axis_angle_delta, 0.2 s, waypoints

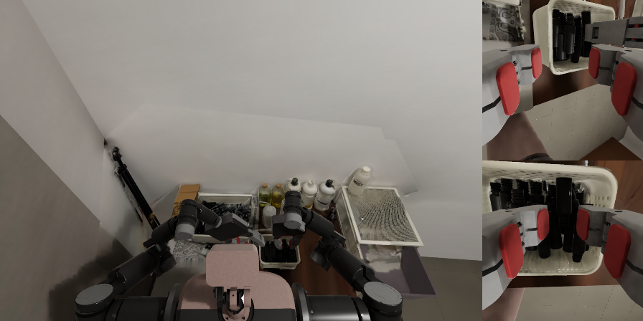R 352 -223 98, -1 -6 -100, -1 -100 6, 40. L 322 -67 184, 1 -56 -83, -3 -83 56, 66. Camera -126 -27 1223, 69 2 -73, 0 -100 -2

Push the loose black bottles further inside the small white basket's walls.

right position: 2.0 -0.1 0.1; rotation: -0.98 -0.19 -0.06 2.2; gripper: 4.5
left position: 0.0 0.0 0.0; rotation: -0.06 0.03 1.00 0.4; gripper: 6.4
